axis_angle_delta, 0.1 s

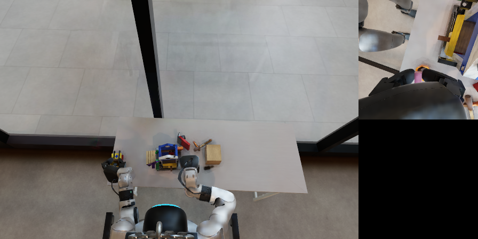R 273 -77 96, -22 6 -97, 94 27 -20, 12, tips -19 80 126, -19 96 121, -51 43 53. L 334 269 66, 86 6 -50, -7 100 1, 23, tips 19 66 125, 15 91 124, 47 33 51. Camera 31 -30 1110, 45 -1 -89, 0 -100 2

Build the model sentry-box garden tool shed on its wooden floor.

right position: 0.1 -0.1 0.2; rotation: 0.06 -0.98 -0.19 0.7; gripper: 0.0; thumb: 0.0 0.0 0.0; index: 0.0 0.0 0.0
left position: 0.0 0.0 0.0; rotation: -0.33 -0.30 0.90 0.1; gripper: 0.0; thumb: 0.0 0.0 0.0
